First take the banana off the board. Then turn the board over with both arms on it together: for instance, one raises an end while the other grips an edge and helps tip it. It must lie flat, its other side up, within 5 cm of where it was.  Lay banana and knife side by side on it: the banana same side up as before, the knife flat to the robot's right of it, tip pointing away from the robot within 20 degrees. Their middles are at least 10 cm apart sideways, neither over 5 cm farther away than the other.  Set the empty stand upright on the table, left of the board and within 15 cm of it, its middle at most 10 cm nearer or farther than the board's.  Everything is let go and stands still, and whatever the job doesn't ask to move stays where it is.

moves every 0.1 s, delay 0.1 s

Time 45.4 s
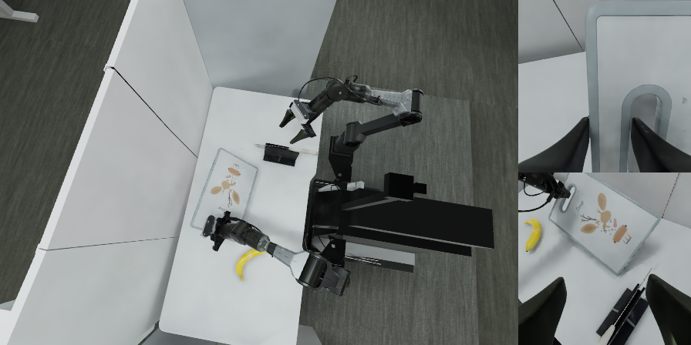C576 R523709339436561454450512586070 L454755254439579505531518594038

R448492487491485503500 L485422540509520531490
R448493487490485504500 L488421541510520531490
R448494487490485506500 L491419541510520531490
R449494487489485507500 L494419541511520531490
R454495488490485507500 L499419541511520531490
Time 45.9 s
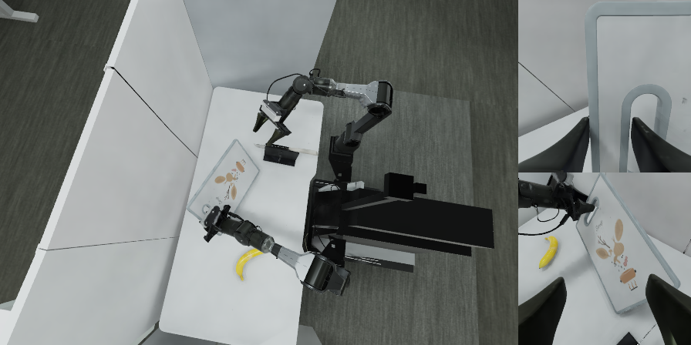C576 R502707335442552437435518574070 L448742265424560525548526584038

R458496489490486508500 L503419540511521531490
R466497491491489507500 L506422536511519528490
R472498492492491507500 L508426531510516526490
R480498494494493505500 L509435523510512520490
R486498495495494504500 L509441517510509517490
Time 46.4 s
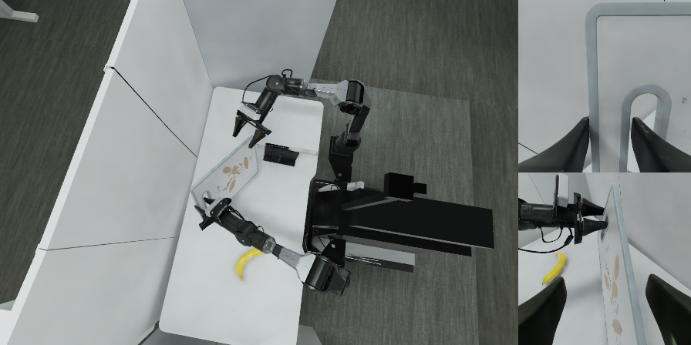C576 R485706331448538423423518561070 L447728279420534549560540569038

R493499497496496502500 L508448512510506512490
R498499498497497501500 L507452508509503509490
R500500498498498501500 L506455505509502507490
L505455505509501507490
L505455504509501507490
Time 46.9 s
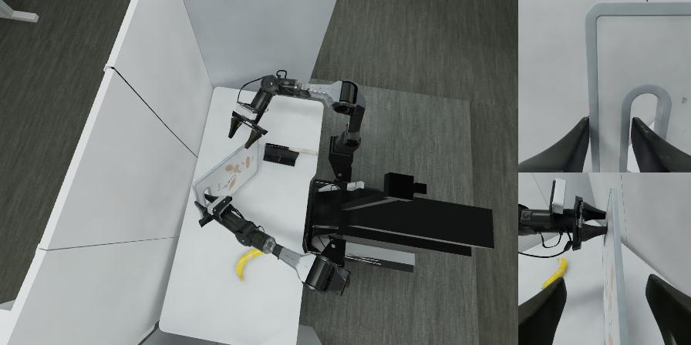C576 R483706330449535421421518559070 L448726281421531552561542567038

L505456504509501507490
L505460505509501506490
L504467505510501503490
L502475505510500501490
L501484504508500500490
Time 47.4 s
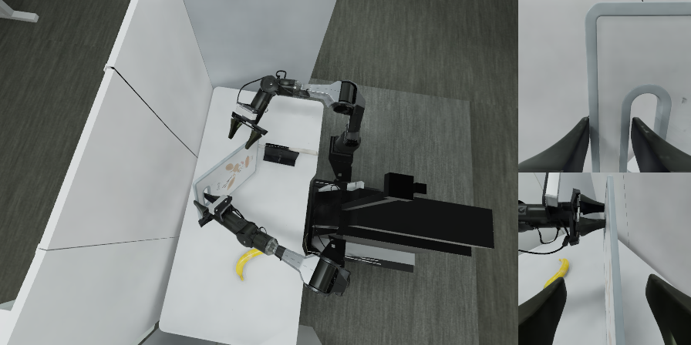C576 R483706329450534420420519558070 L448717282419524554559544568038

L501492503504500500490
hold
L499503499
L499503499
L499503499
R497502497501499499474 L499503499
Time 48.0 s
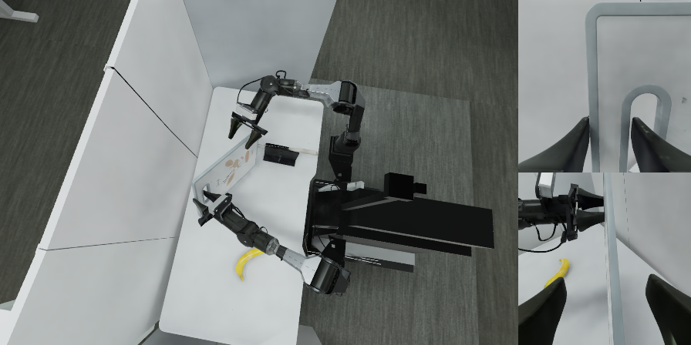C576 R483706330450534420420519558070 L449714283419521555559541570038

R494505493503499498474 L499502499
R488510484505498496488 L499502499
R483516476507498495500 L500502499
R482518474508498494500 L499502499
R482518476508499495500 L499502499
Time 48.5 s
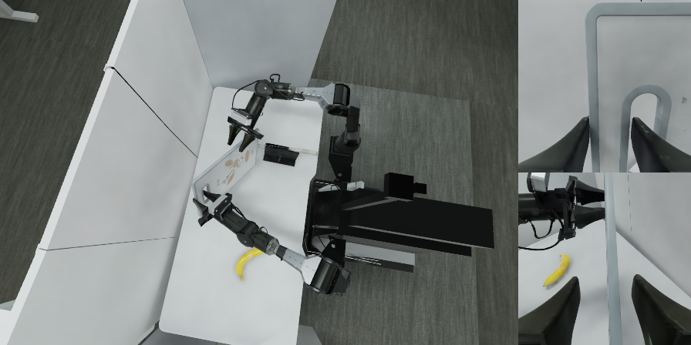C576 R479710323456540420419520555045 L449714283419521555559541570038

R485512485507500497500
R489508491505501498500
R493504496503502499500
R495501499
R496500499
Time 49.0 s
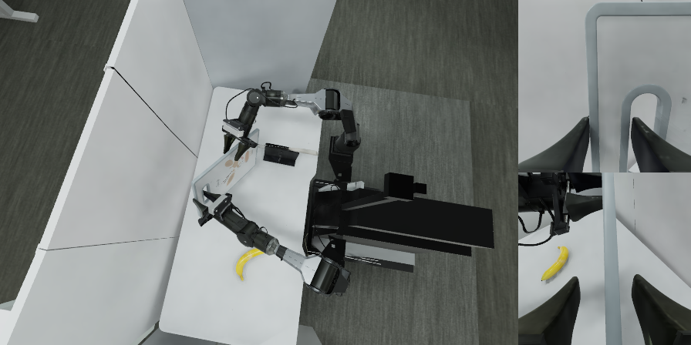C576 R476713319459546421419521554045 L449714283419522555559541570038

R496500500
R497500500
R497500499
R497500500
hold
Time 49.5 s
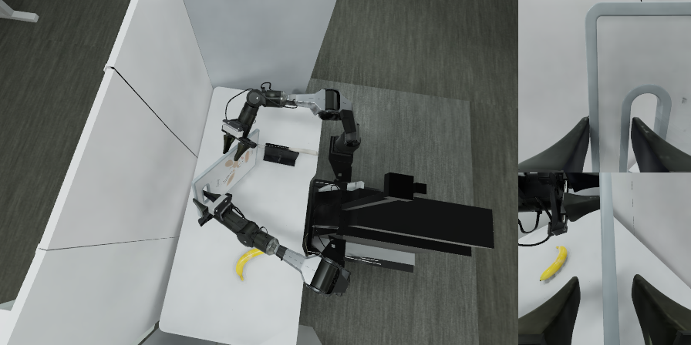C576 R475714319458546422419520555045 L449715283419522555559541570038

hold
hold
hold
R500500499500500500460
R500500499500500500460
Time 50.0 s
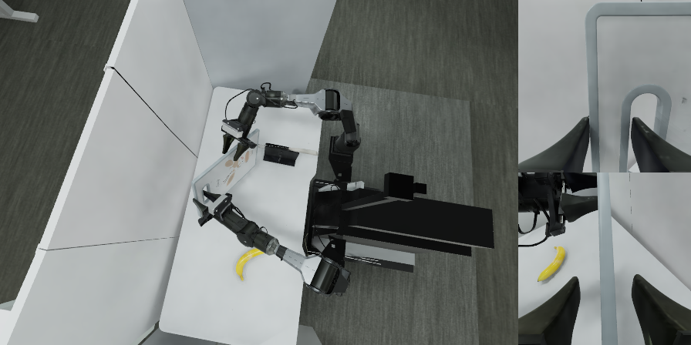C576 R475713319457547422419519556037 L449715283419522555559541570038

R500500500500500500470
R501500500500500500489
R501500500500500500489
R501500500500500500489
R499500498502501502490 L498502500502502501490
R498500497504502503490 L495503499504503503490
R495500492509505507490 L490505498509506507490
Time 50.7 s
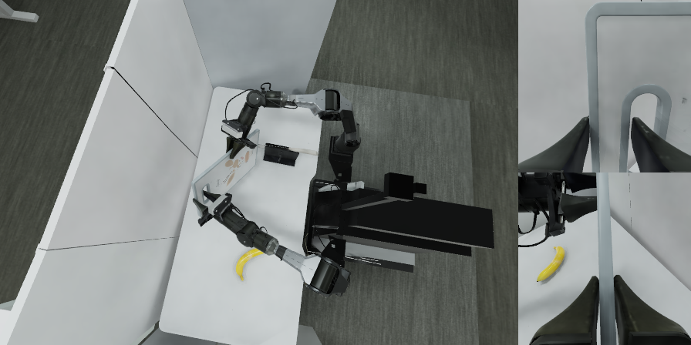C576 R474714318456547424420518557011 L448715283420521556559541570038

R494499489513507510490 L486506497513508510490
R492501484516508513490 L485508492516508514490
R492503481518507515490 L485510489518507515490
R492505479518505515490 L487512485518505516490
R492506479518503515490 L490513481518503516490
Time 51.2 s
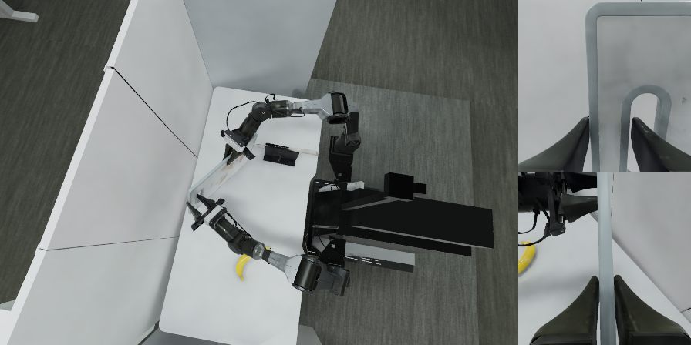C576 R471715312441553439425492566011 L441719280425494566560536572038

R494504483514502513490 L493511483514501512490
R496500487511501510490 L497509486511500509490
R498495494506500507490 L500505493506500506519
R499492498503500505490 L501502497503499503519
R500492500501500504490 L501501499500499502515
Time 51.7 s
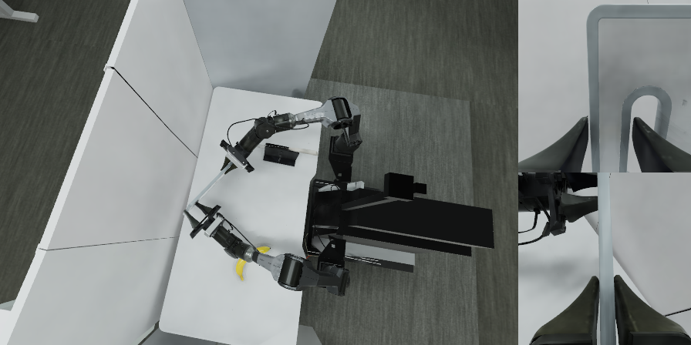C576 R470719306436556447427476564011 L439719275428473564558527577055

R498486502500500505490 L500513500494498501500
R499487502501500505490 L500513501493498502500
R499487502500500504490 L500513501493498502500
R499488502500501504490 L501513501492497502500
R499488502500501503490 L500513501492497502500
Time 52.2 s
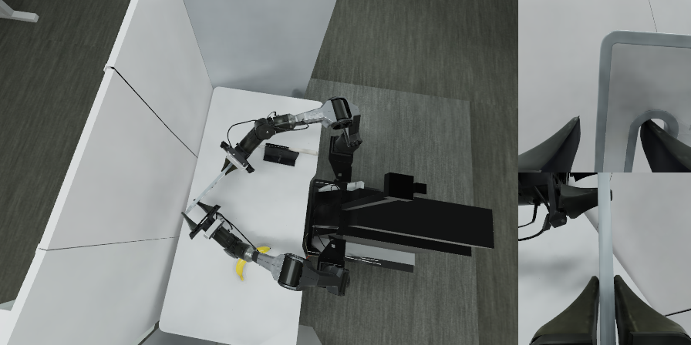C576 R469719306436555447427475563011 L439719275428473564558526577056

R499489502500501503490 L500513501493498501500
R499489502 L500512500495499500500
R499489501 L500512500497499499500
R499490501 L500511501497499498500
R499490501 L500511501498500498500
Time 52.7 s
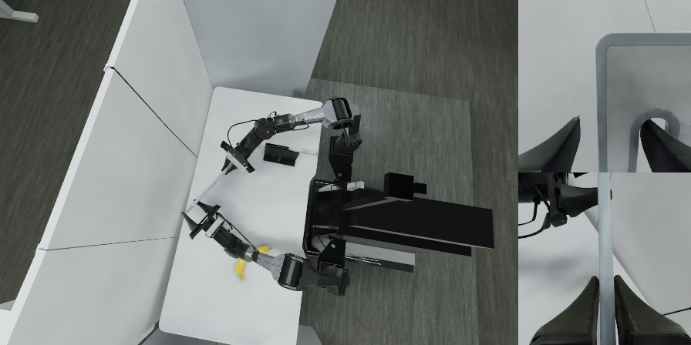C576 R470719306435556448427473563011 L439719275428473564556531577056

R499491500 L499509500
R498492500 L499507501
R498494500 L499507500
R498495500 L499506500
R498496500 L499506501
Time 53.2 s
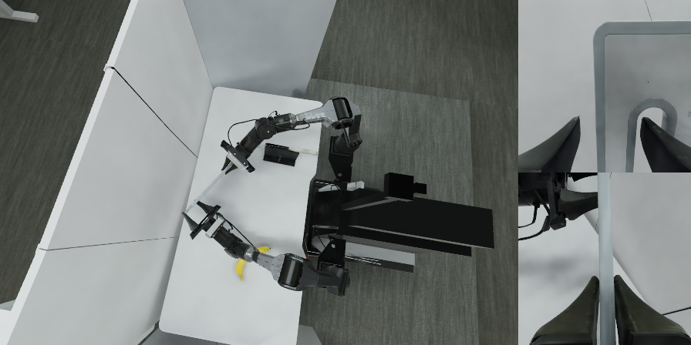C576 R470718307435555448427473563011 L439720275428473564556531577056

R498496500 L499505501
R499498500 L499504501
L499503500
L500502500
hold
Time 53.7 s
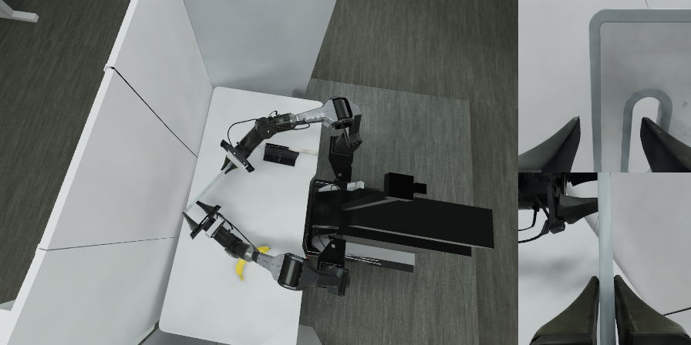C576 R469717307434554448427473563011 L439721275427474564556531576056

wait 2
L503502498499499499500
L505503495
L511504489497498497500
L516500483497498497500
L519495473497495494500
